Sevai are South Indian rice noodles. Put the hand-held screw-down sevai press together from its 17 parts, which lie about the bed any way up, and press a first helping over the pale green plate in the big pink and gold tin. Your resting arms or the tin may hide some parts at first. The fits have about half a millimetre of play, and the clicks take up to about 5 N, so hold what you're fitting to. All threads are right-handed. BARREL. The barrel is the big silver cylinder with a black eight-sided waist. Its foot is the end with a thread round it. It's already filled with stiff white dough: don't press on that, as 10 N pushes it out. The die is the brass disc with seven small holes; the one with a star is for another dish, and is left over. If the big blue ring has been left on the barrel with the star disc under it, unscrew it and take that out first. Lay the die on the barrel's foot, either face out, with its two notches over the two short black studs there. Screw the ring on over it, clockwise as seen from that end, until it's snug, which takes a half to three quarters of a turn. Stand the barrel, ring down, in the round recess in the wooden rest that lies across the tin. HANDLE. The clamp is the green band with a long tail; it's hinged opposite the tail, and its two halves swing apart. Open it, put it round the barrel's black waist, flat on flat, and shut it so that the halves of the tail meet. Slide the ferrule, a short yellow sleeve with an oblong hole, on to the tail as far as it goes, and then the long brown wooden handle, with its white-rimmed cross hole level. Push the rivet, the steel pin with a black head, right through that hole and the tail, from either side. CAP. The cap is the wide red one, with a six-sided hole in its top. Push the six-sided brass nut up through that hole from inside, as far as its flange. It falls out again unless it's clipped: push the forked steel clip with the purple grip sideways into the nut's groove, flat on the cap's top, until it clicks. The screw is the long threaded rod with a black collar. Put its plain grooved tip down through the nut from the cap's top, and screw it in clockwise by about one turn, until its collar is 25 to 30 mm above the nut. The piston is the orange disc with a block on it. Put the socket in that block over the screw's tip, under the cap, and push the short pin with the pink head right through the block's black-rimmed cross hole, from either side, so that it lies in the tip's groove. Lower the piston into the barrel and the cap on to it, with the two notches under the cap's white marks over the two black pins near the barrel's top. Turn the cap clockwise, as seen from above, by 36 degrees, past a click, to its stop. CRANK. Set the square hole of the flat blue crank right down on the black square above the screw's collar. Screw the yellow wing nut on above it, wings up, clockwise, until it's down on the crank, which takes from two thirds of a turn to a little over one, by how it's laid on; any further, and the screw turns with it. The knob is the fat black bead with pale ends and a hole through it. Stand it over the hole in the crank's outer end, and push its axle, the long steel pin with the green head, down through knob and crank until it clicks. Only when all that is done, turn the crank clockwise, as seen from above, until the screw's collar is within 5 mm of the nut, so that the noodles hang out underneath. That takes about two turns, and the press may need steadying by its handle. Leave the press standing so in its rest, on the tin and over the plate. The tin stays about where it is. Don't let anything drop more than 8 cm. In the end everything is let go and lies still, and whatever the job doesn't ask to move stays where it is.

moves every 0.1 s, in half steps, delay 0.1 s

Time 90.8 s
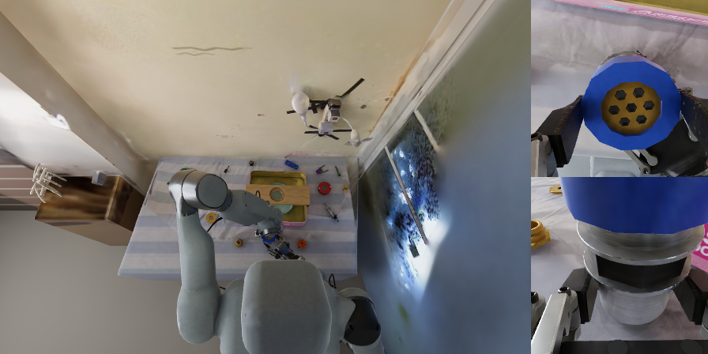C564 R495815319436534568573500569056e588762192 L498798315500600501598500518071e451646310

L500500498500500500518
L500500500500500500515
L500502500500498500505
L500500500
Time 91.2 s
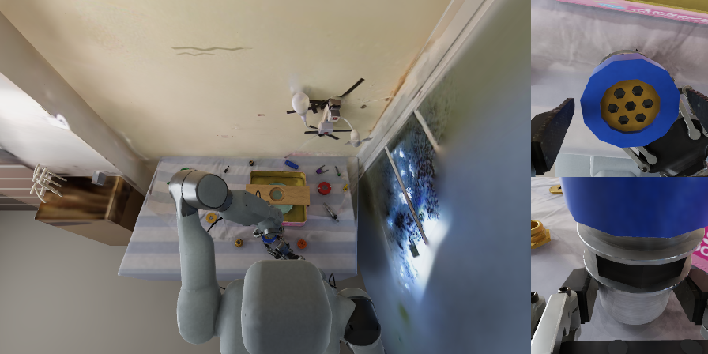C564 R495815319436534568573500569056e588762192 L499799315500600500598500518088e450646311

hold
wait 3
L500500502500476500500
L500498502500450500500
L500498500500426500500e443542520
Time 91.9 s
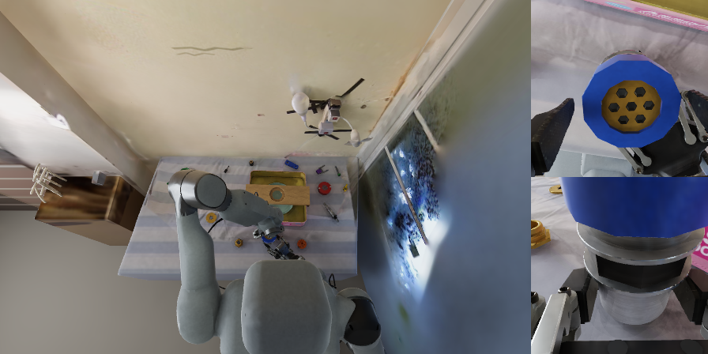C564 R495815319436534568573500569056e588762192 L498798315500600501595500531088e448647311

L502496498500410500500e430556524
L507498492498400498500
L508498497498398498500
L508500497498400496500e490514505
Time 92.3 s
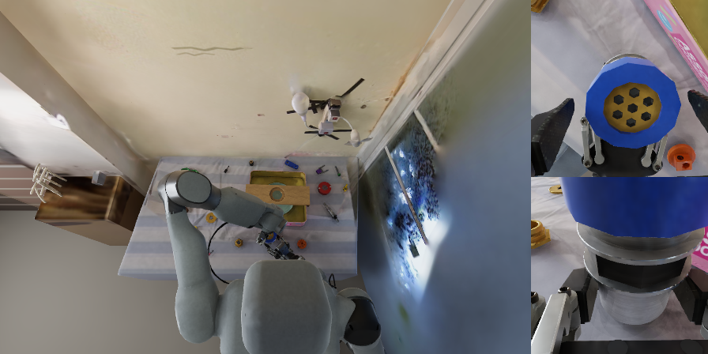C564 R495815319436534568573500569056e588762192 L497797315498600501545500589088e438656315

L508502497500404496500e534470494
L497500510504414502500e539462490
L489500511504420504500e531472492
L491500511502454504500
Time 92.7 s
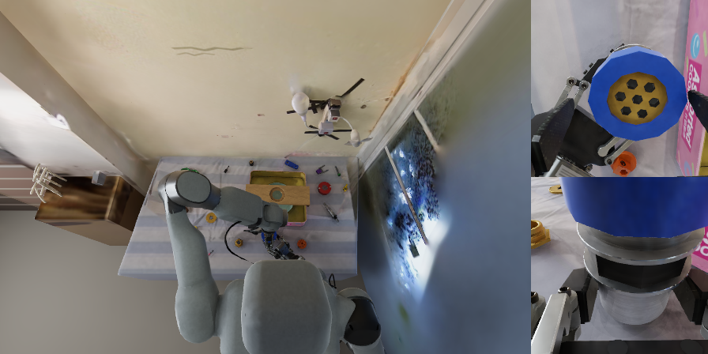C564 R495815319436534568573500569056e588762192 L499798314501600499494501600088e438656315

L495500508502490502500
L500500504
hold
hold
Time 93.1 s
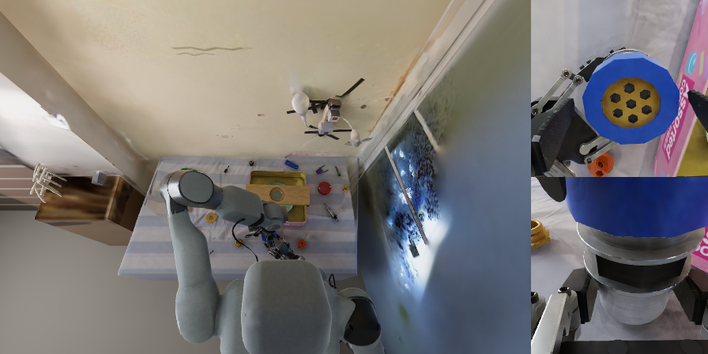C564 R495815319436534568573500569056e588762192 L499798315500600500482500598088e440655315

L500500502500500500470
L500500502500500500470
L500500500500500500478
L500500500500500500487
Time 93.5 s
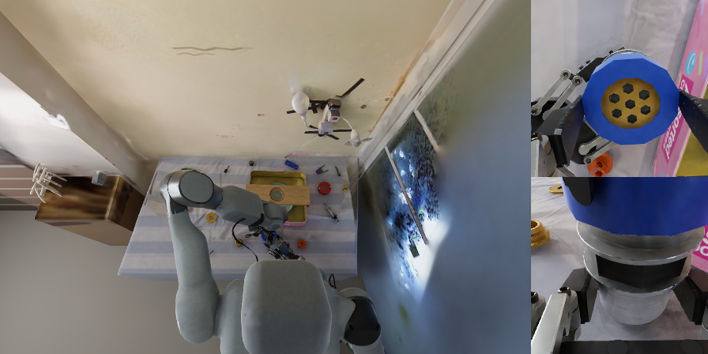C564 R495815319436534568573500569056e588762192 L499798315500600500482500598071e440655314

L500500500500500500487
L500500500500500500487
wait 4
L500500500500518500490
L500500500500536500490
L498502500500542500490e537470488
L498502500500542500490e547462485
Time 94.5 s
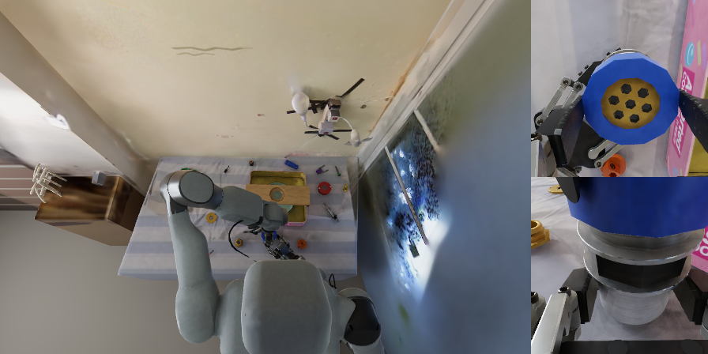C564 R496815319436534568573500568056e588762192 L499798315500600500499500600071e441654314

L498500500502542502490
L498500500500540500490
L498502500500540500490
L498502500500540500490
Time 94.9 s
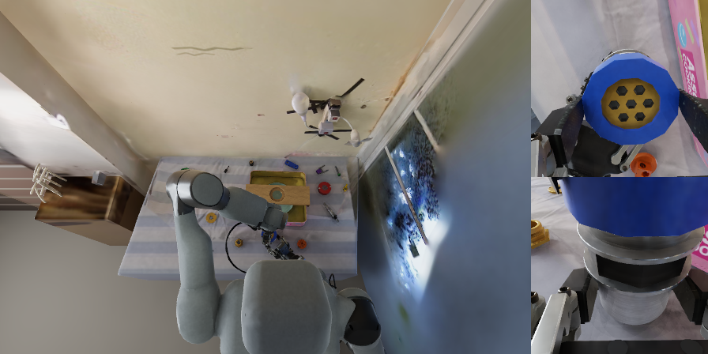C564 R496815319436534568573500568056e588762192 L499798315500600500530500595071e447648312

L500500500500500500490
L500500500500500500490
L502500502500510500490
hold
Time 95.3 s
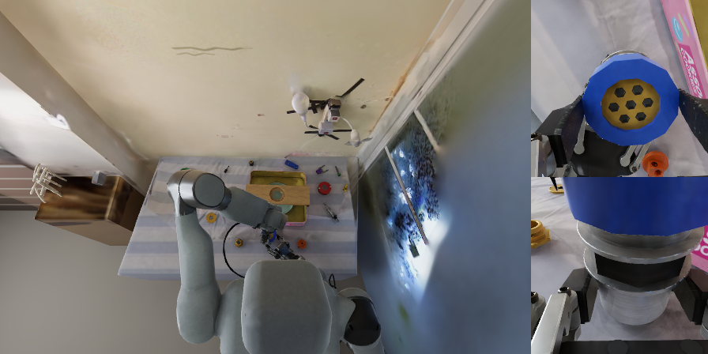C564 R496815319436534569573500568056e588762192 L498798315500600500540500592071e449647311

hold
hold
hold
L502500500500500500518
L502500500500500500518
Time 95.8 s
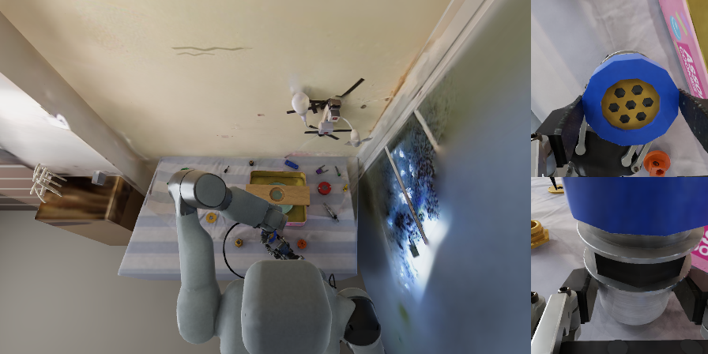C564 R496815319436534568573500568056e588762192 L499798315500600500541500591073e449647311

L500500500500500498515
L500500500500500500505
hold
hold
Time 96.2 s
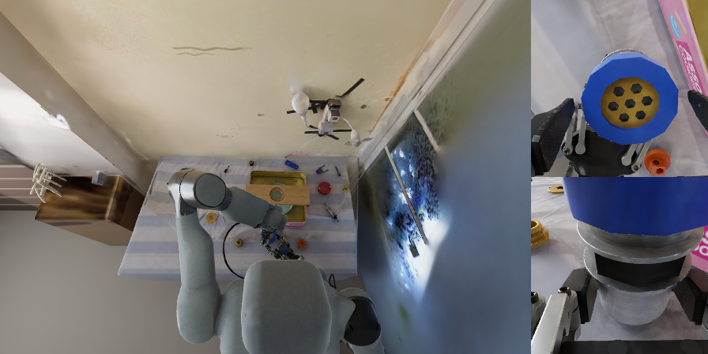C564 R496815319436534568573500568056e588762192 L499798315500600500541500591088e449646311

hold
L500486500
L500470500
L500452502e465478482
L500444502e461472477
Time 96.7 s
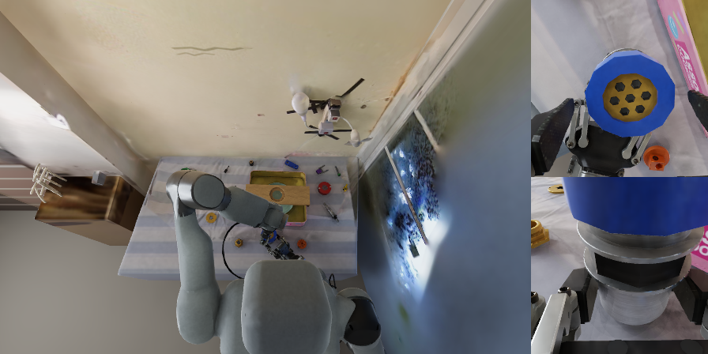C564 R496815319436534568573500568056e588762192 L498793315499600500541500591088e448644309

L504448500
L502454502
L500474502
L502490502
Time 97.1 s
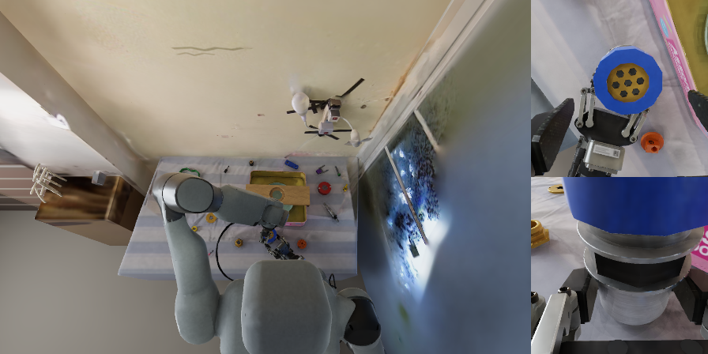C564 R496815319436534568573500568056e588762192 L499785315500600500541500591088e443639305

hold
hold
hold
L498500498496482500485
L498500498494466500485
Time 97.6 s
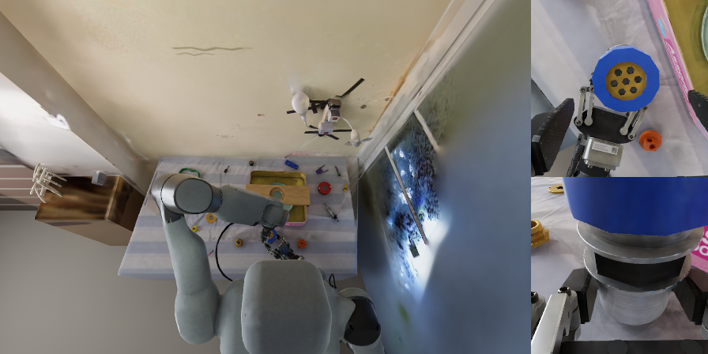C564 R496815319436534568573500568056e588762192 L498784315500600499536501593085e442640305

L502500504492454497488
L504498502488446497500
L504494504488442499500e512488493
L506492506490442499500e527474484
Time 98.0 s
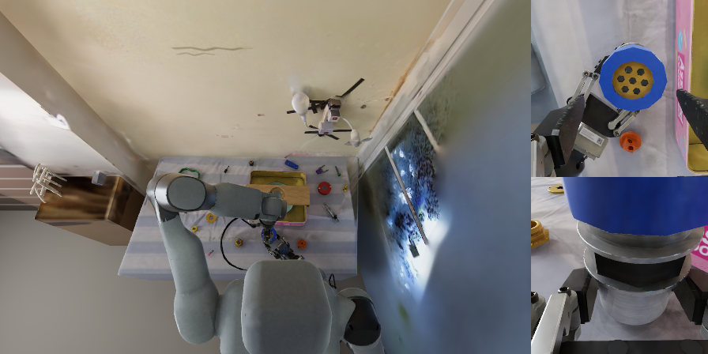C564 R496815319436534568573500568056e588762192 L499783314502600491503508600073e438642306

L499484516494444502500
L497480512492444501500
L501476510490444501500e511474479
L503474512490444501500e518468475
